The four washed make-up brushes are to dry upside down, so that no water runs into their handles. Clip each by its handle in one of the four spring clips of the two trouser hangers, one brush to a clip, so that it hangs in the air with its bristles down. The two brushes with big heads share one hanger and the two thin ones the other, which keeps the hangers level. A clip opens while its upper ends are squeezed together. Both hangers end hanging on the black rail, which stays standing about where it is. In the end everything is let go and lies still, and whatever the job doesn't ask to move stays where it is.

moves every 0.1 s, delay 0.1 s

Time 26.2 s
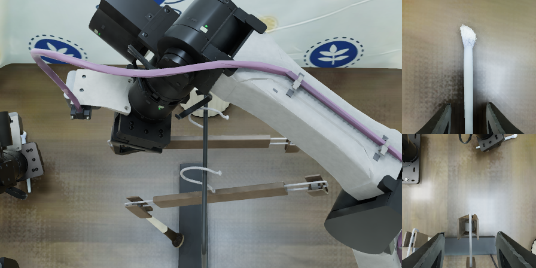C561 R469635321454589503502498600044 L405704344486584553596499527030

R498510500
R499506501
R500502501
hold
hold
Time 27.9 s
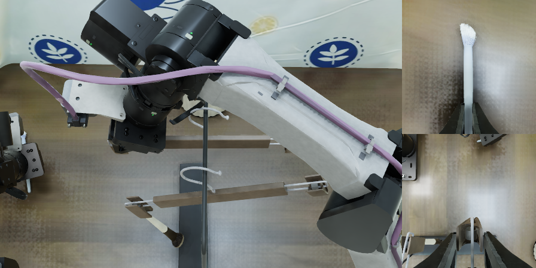C561 R468637321456590503502498600019 L405704343487585551596499527006

R500499502500499501492 L518472497491493487495
R500500502500499500492 L524475491487491484495
R499500503500499500494 L529482483482490481495
R499500503500500500492 L531487476479489481495
R500502503500499500493 L532488473478488481495
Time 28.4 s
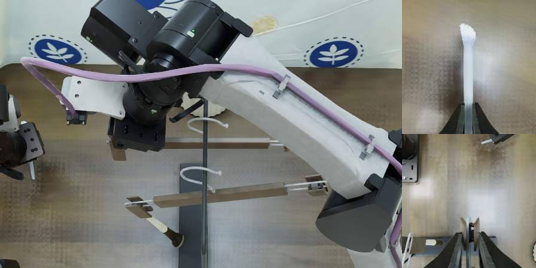C561 R467637321455589503502498600013 L412693345497591541592486537006

R501502504500499499493 L533490472477487481495
R501502505 L533490471476486481495
R500502506502499500490 L533488472477486481495
R501503505 L534485472477487481495
R501502504 L535485473477487481495
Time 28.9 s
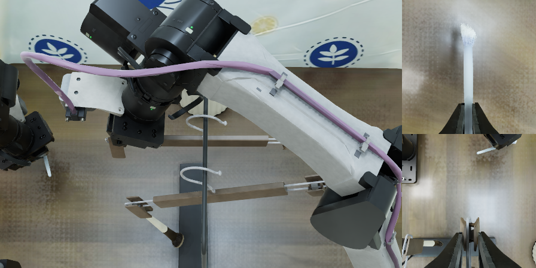C561 R467637322456590502502499600013 L422688339513597520581478554006

R501501503 L536484474477488481495
R501501503 L537485475478488480495
R501501503 L537484475478488480495
R501501503 L537484475478489480495
R501501503 L538483477478489479495
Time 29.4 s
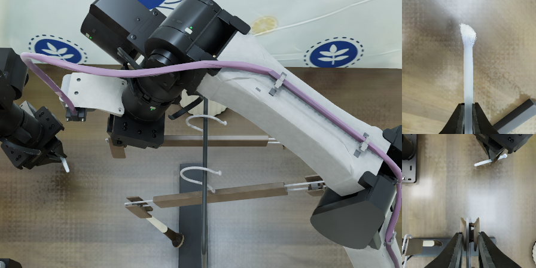C561 R467637322456590502502499600013 L434683335533594503568474569006

R500501503 L537483477477489479495
R500499503 L537483477477489479495
R499499503 L536482477477489480495
R499499502 L536480477477489480495
L535479479476489480495
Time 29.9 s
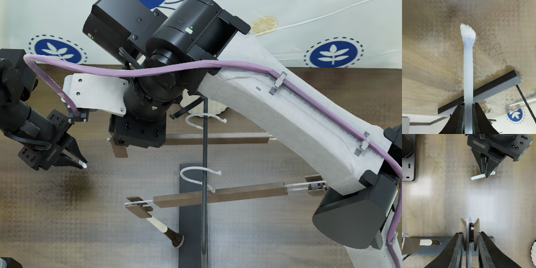C561 R467638323456590503501498600013 L445680330554583489553477582006

L534478480476489480495
L526481484481492485495
L524481484482493487495
L523482485483493488495
L522483485482493488495
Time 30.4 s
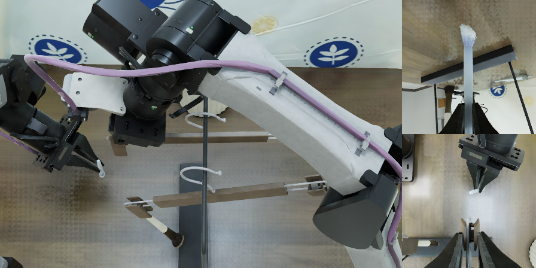C561 R467638323455589503501497600013 L454676327568571481541484590006

L518485486484495490495
L515487485485495491495
L514488485485496492495
L514488484485496492495
L514489484485497492495
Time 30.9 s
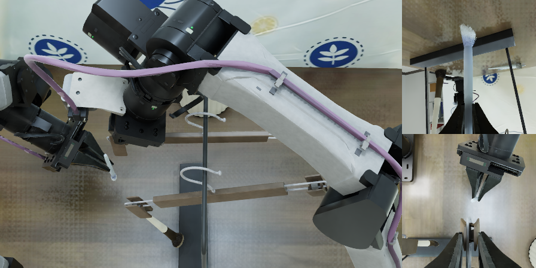C561 R467638323455589503501497600013 L458673326575563480535488593006

L514490484485497492495
L513490484486497493495
L510491485487497494495
L507492487489498496495
L505493489491499497495
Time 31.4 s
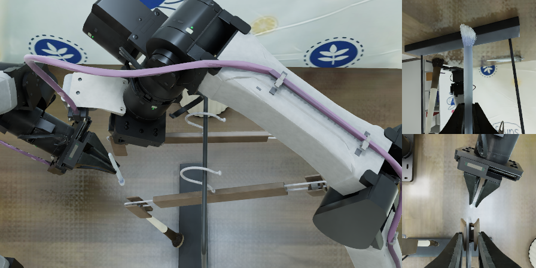C561 R467638323455589503501497600013 L461672324579557478532492594006

L505493489491499497495
L504494489491499498495
L504494489491499498495
L503495490492500498495
L502496491494500499495
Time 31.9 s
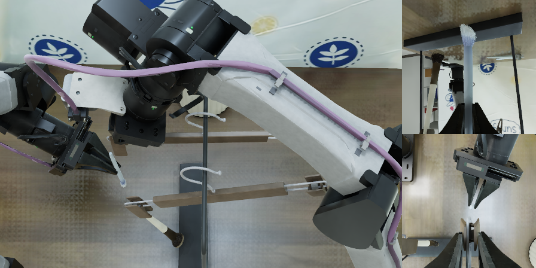C561 R467638323455589503501497600013 L461671323580555476531495595006

L501498494496500499495
L501499497
hold
hold
hold
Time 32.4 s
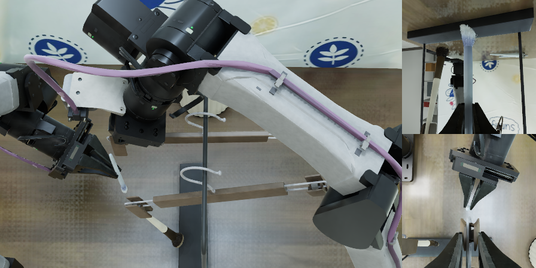C561 R467638323455589503501497600013 L462670322581553474531499595006

hold
L506499502
L513497503
L515491504
L514484507
L508479509504498500495
L505475510505498500495
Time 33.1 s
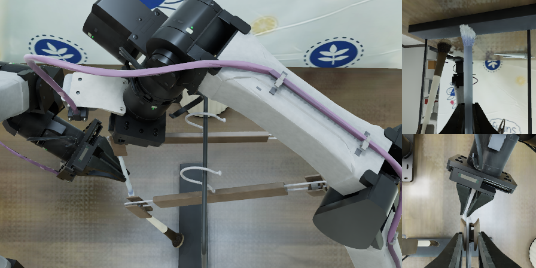C561 R467638323455589503501497600013 L466669320580553471533503594006

L502477508505498499495
L501481505503499499495
L500487503
L500489503503500500495
L500491503504500500495
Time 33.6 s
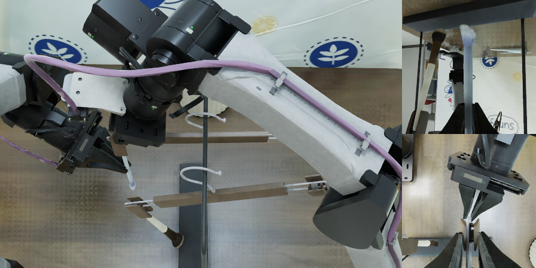C561 R467638323455589503501497600013 L467665321580553472532502595006

L500492504504500500495
L500492504505500499495
L500492504505500499495
L500493504504500500495
L500495503503500500495
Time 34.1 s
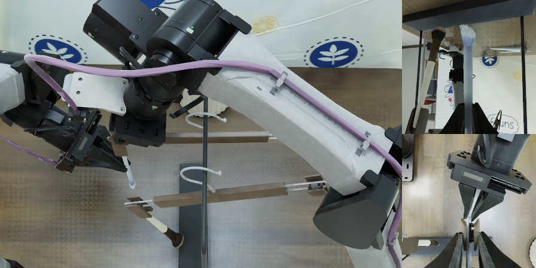C561 R468638323456590503501497600013 L467663322580553473532500595006

L500498502
hold
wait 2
R500500500500500500508
L500500500
R500499500500500500514 L500499500
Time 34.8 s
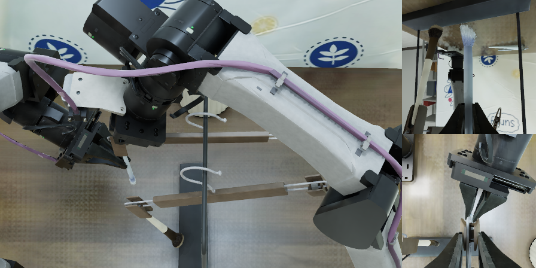C561 R468638323456590503501497600013 L467662322580553474532499595006

R500499500500500500506 L500498500
R500499500500500500526
R499499501500500500521
R499499501500500500514
R498499501
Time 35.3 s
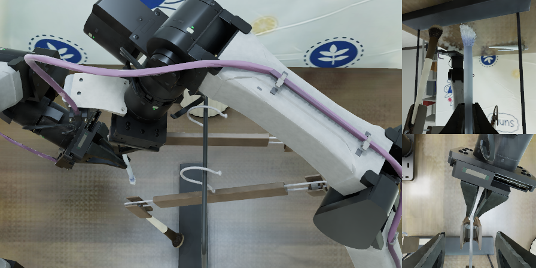C561 R468637323456590503501497600043 L467662322580553474531499595006

R498502501
R498505501
R503495501500501501500 L504504500500500497495
R507485502500502504500 L508508500500500493495
R514472503501506506500 L512512501501500490495
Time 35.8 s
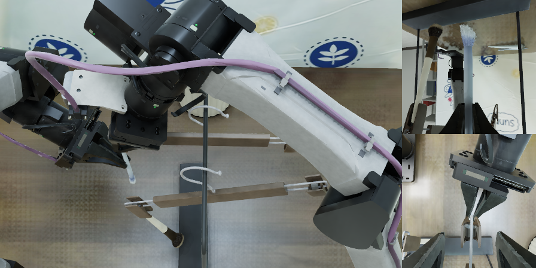C561 R468636323455589504502497600043 L467662322581553474532498595006

R521460505502511509500 L515514501500500488495
R523456504502512510500 L514514503501499488495
R526457504502515510500 L513513504500499489495
R526463507502518510500 L512512504500499489495
R520478509501516507500 L510510504500499491495
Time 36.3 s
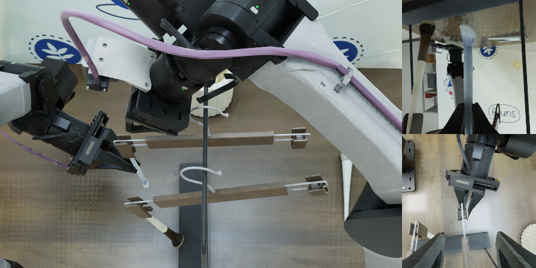C561 R477621324446583513517495598043 L472665322586544474531494595006

R522479512502518507500 L507508503499499493525
R525477515502520508500 L504507502499499496525
R522481514502518507500 L503506502498500497519
R527481515502518508500 L498507503499500497500
R531484516502518508500 L493507505500501497500
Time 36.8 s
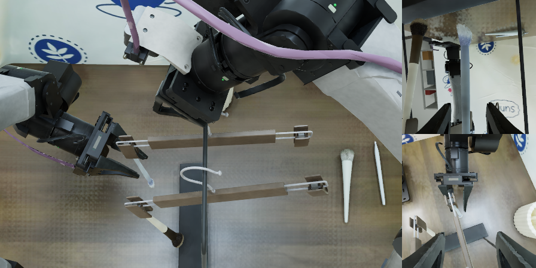C561 R488613326445579526537496593043 L473666322588541475531492595030

R534488518501518506500 L490505506502501498500
R536492519501517505500 L489499509507503498500
R536497518500515504500 L490494510512505498500
R539504518499515502500 L491493511515507498500
R527503514500510502500 L492497507511506500500
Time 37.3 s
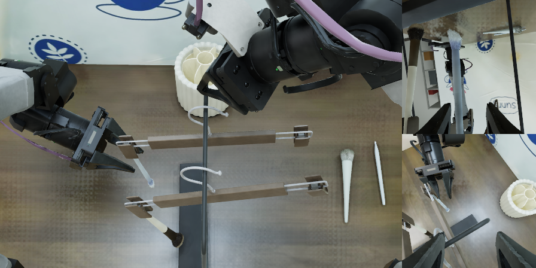C561 R505611332449578536557499582043 L470664326588540476533483593030

R526505512500509502500 L493497505511507500505
R528509512499508501500 L495497505512508501505
R534514512498509501500 L495494508515508501500
R525509510499507501500 L495497506512506501500
R523511508499506501496 L496497505512507501500
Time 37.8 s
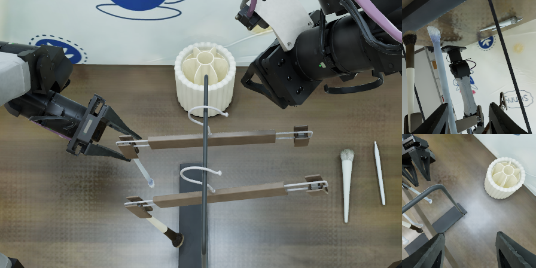C561 R520616336456580541569501572043 L470661329587543476540467586035

R524513509500506501500 L497496505513507501500
R531520510498508501500 L498492508515508501500
R524514509500506501500 L499495506512507501500
R521514508501506501500 L499495505512507501500
R522517509502506501500 L500494504513508501500
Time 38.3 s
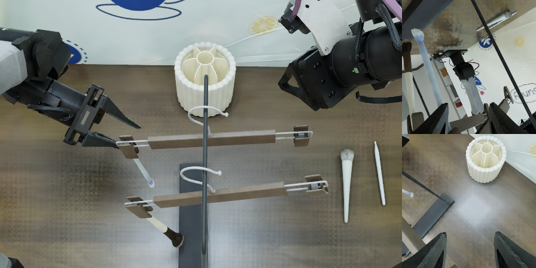C561 R532622338462582543578503563040 L470657332586545477544455577035

R528523510501509501500 L502491506516509501500
R522516510502507501500 L502494505513508501500
R518517509503507501500 L502493504513508501505
R519521508504508501500 L502492503514508501505
R525529507503511501500 L503488505517509501500
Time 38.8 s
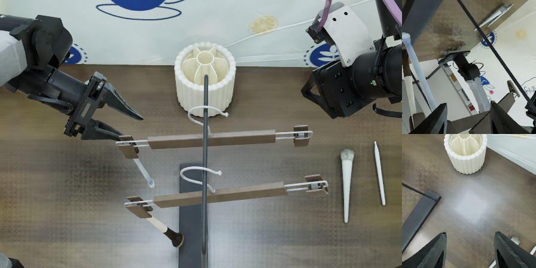C561 R542631339468583545585504553040 L471652334585548477550443566039

R521520508503509501500 L502491504514507501500
R518520508504510500500 L503489503515507501500
R518524507504511500500 L504488502516508501500
R523534503503513499500 L505483502518509500500
R519525504503511499500 L503485502516508500500
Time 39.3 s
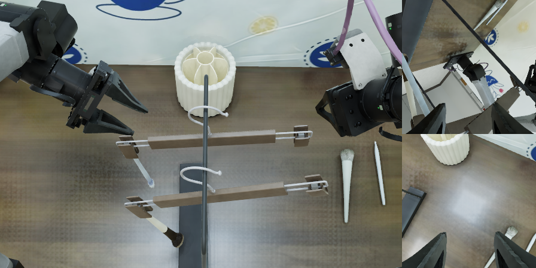C561 R551643337475584548591504540040 L474648335583551477554434552039

R516525504504511499500 L503484500516507500500
R514527503505511499500 L504483498517508500500
R518537499504513498500 L507480497520509500500
R515527502503511499500 L505483499517508500500
R514526503504512499500 L504483498517508500505
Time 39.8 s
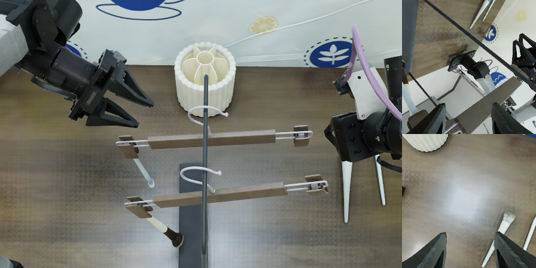C561 R557657334483585550596502529040 L476641334582553478557426536039

R513528503505513499500 L504483497518508499505
R515537498504514498500 L506481495520509499500
R513528500503512498500 L504483496517507499500
R512526502504512498500 L504482495518508499500
R512528501505513498500 L504483494519508499500
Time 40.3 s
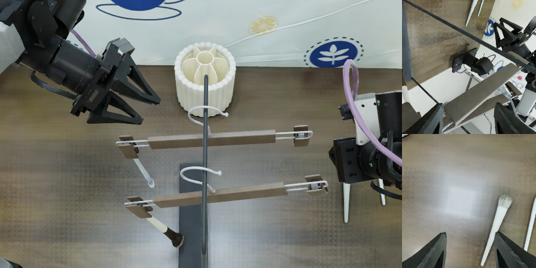C561 R562669331492585551599501515040 L479635331582554480558421521044

R514537496504514498500 L506481492521510499500
R511527498504511499500 L504484495518508499500
R512525501504512499500 L504481494521509499500
R512526502506513499500 L505480490523510499500
R511526500505512499500 L505482491521509499500
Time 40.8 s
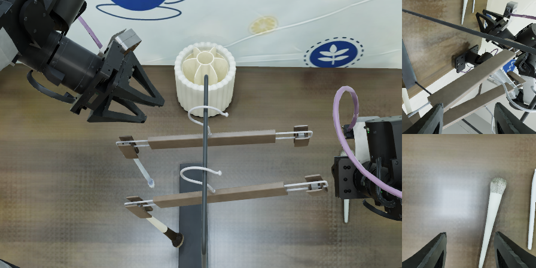C561 R566681328500585552600499501040 L481630327580556480557418501044

R512527499504512498500 L507477488524511498500
R512523502505512499500 L508475487526512498500
R512523502505511499500 L512473484529514499500
R511524501504510498500 L513471482530515499500
R510519503504509498500 L515470484531515499500
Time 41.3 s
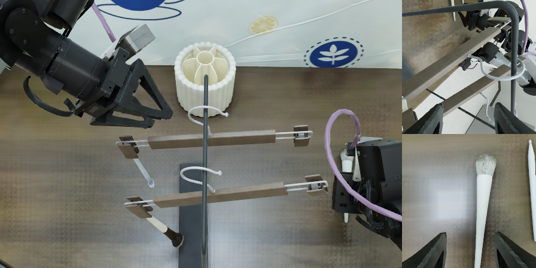C561 R570693324508585551599498488040 L485620318579558481553420472044

R509516505505507499500 L517471486531515499500
R507512506505505499500 L521474488530515500500
R506510506504504499500 L524475489530514500500
R505507506504504499500 L528480492530513499500
R506506505504503499500 L532486496530513499500
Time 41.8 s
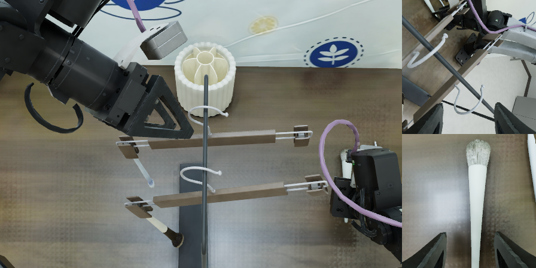C561 R571698325510585552599498484040 L493609306577562482540433438044

R506506504503503498500 L535493502530512499500
R506506503502503498500 L539494506531512497500
R504505502502502498500 L539498508531513494500
R504504502502502498500 L539500508532513493500
R504504501 L540505508532514492500
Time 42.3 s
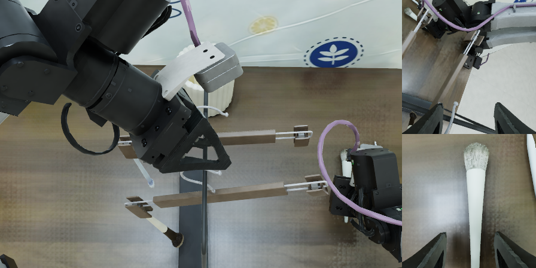C561 R572698326511584553598498483040 L505609300574566485525452416044

R505504500 L541510508532514491500
R505504499 L541513509531514491500
R505504499 L539511509530513490500
R504503499 L533502510527511489500
R502501500 L530500511523508490500
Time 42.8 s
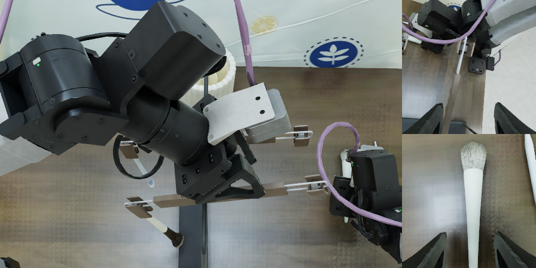C561 R572699326513583554598497482040 L515618296573567486505475403044

L527498512519506491500
L526499510516504493500
L524501510513504494500
L523504510511503495500
L521504511510502495500
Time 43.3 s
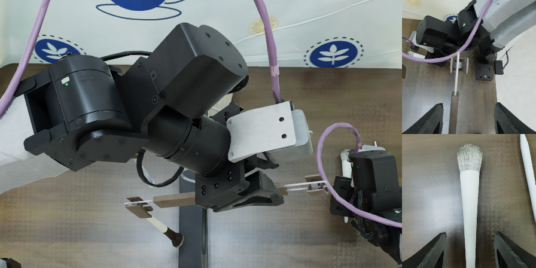C561 R573699326514583554598497481040 L521619296575565489497486401044

L520503510510502496500
L520502509510502496500
L519502509510502496500
L517499509509501495500
L514496510508500494500
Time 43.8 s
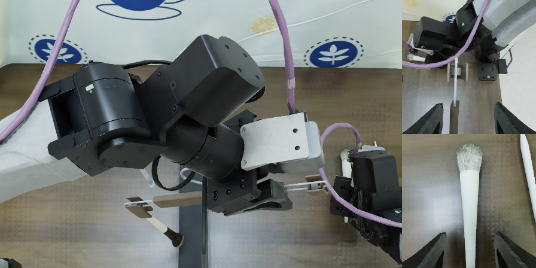C561 R573699326514583554598497481040 L523622295574566489495490401044

L513496510507500495500
L512497510506500495500
L511496509506500495500
L511497509506500495500
L510497509505500496500
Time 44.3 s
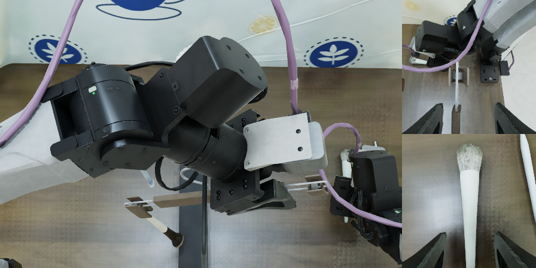C561 R573699326514583554598497481040 L525621296575565491494493400044

L508498507504500497500
L505498505502500498500
L502497502
L500498501
L500499499
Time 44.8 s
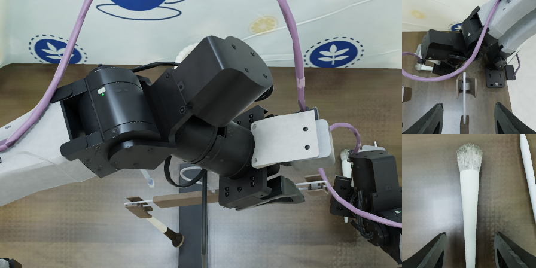C561 R573699326514583554598497481040 L527621297577563493494496400044

hold
hold
R500504503 L504502501500499502500
R500507505 L508505501500499503500
R500506507 L509505502500499503500
R499503509503499501500 L507506500499499504500
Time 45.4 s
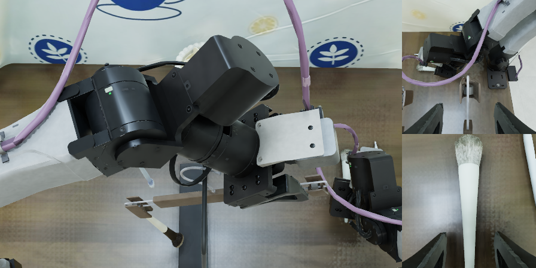C561 R573703325514585551598495481040 L529623298576564493494497400044

R498499512505499502500 L505504499499499504500
R497500511504498502500 L504502498499499503500
R497500510503498501500 L504503498499499503500
R497500510503498501500 L503504498499499503500
R498499510503498501500 L503504498499499503500
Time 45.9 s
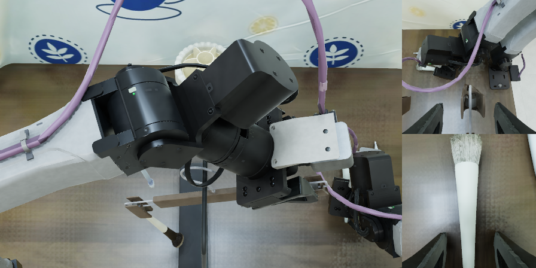C561 R573704327514584552598496480040 L532624299575566494494497400044

R498500508503498500500 L502503498499499503500
R498500506502498500500 L501501498
R498501504 L499500498
R499501502 L498499497
L498499497
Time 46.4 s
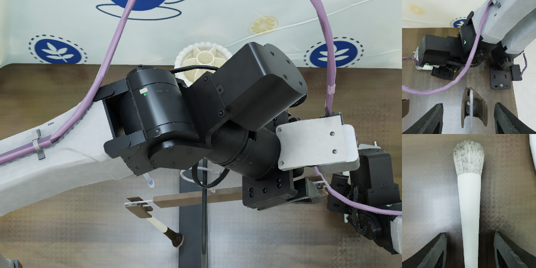C561 R573704329514583554598497479040 L533625299574567494495497400044

L498499497
L499500498
hold
hold
hold
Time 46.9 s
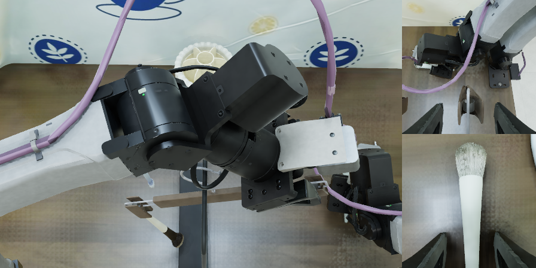C561 R573704329513583554598497481040 L532625298573568494495496400044

hold
hold
hold
R500501499499500500460 L500499500500501499489
R500501499500500500460 L500499500500501499489
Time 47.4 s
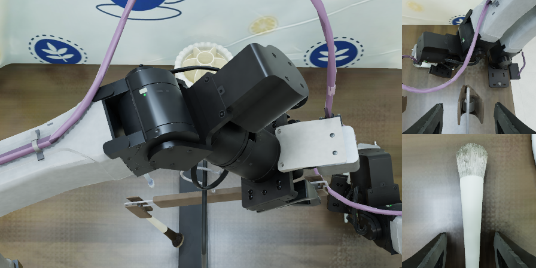C561 R573704329512583555598498482018 L532625298573568494495496400040

R501501499499500500483 L500499500500501499494
R502500499499500499487
R502500499499500499487
R501500499499501500487
L500499500500500500492
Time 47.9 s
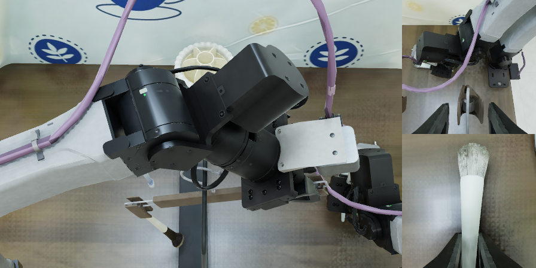C561 R573704330512583555598498482014 L532625298573568494495496400034

L500499500500500500492
R500493499498502501490 L500499501500500500487
R498485499497503503490 L500499501500500500491
R494479497494506509490 L500499502500500500489
R489475497492510514490 L500499503500500500493
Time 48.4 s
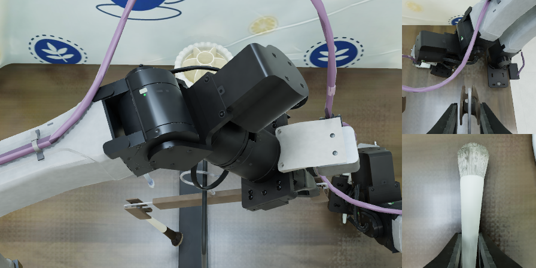C561 R573702328512586550598498480014 L533625298573568493495496400018

R485475497490513518490 L500499503500500500491
R482478494488515520490 L500499504500500500493
R482482490487516521490 L500499505501500500491
R482484488486517521490 L500500505501500500492
R481484488486517521490 L501502505501500502490
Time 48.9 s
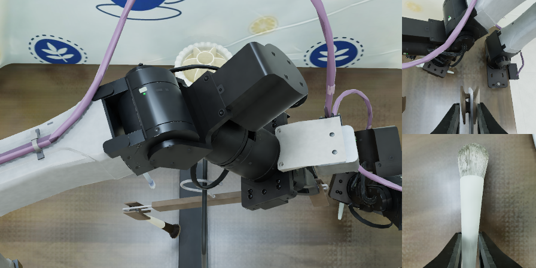C561 R569695324501594535592513463014 L532625298573568493495495400015

R480484489486517521490 L501505506501500505490
R479482490486518521490 L500510506501499508490
R478480490486518521490 L498514506501499512490
R477478490486517521490 L495518507502498514490
R477477490486517521490 L494519507502498515490
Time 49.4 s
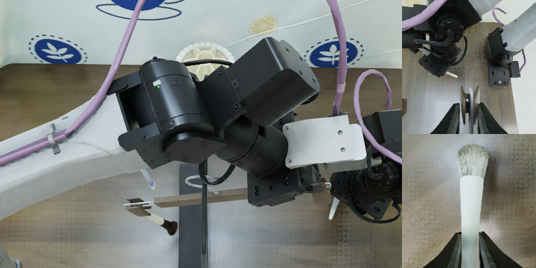C561 R563691319485597517578522441014 L534627299568573493495495400015

R477477490486517522490 L491520506502498516490
R476477490486517522490 L490521506502498517490
R475477489486516522490 L490520505502499516490
R475477489486515522490 L489519503502499515490
R475477489486515522490 L488517502502499514490
